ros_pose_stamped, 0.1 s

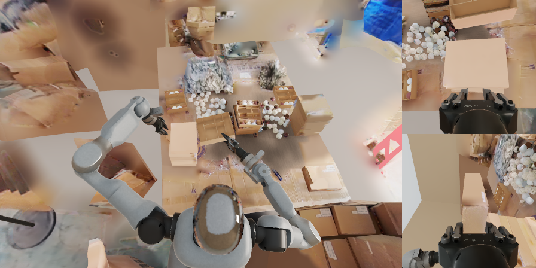R 526 -50 334, 73 67 -8, 2 -14 -99, 45. L 550 280 307, 14 -33 -94, -99 -14 -10, 35. Camera -108 40 1422, 51 3 -86, 7 -100 0
right_pose: {position: {x: 0.5260, y: -0.0502, z: 0.3335}, orientation: {x: -0.688, y: 0.257, z: -0.307, w: 0.605}}
right_gripper: {position: 0.0451}
left_pose: {position: {x: 0.5501, y: 0.2798, z: 0.3065}, orientation: {x: 0.738, y: -0.650, z: 0.162, w: 0.078}}
left_gripper: {position: 0.0346}

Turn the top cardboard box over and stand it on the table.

right_pose: {position: {x: 0.5019, y: -0.0768, z: 0.3264}, orientation: {x: -0.698, y: 0.253, z: -0.340, w: 0.577}}
right_gripper: {position: 0.0000}
left_gripper: {position: 0.0344}
